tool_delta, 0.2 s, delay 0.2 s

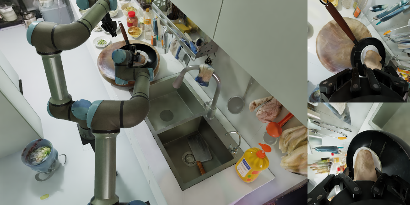R -134 940 1138, 20 63 75, -16 77 -61, 87. L -273 848 1258, 37 91 -21, 80 -42 -43, 20. Camera 1334, 0 79 62, 100 0 0

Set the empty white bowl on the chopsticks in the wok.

R499504489500500500501 L500500500500500500499
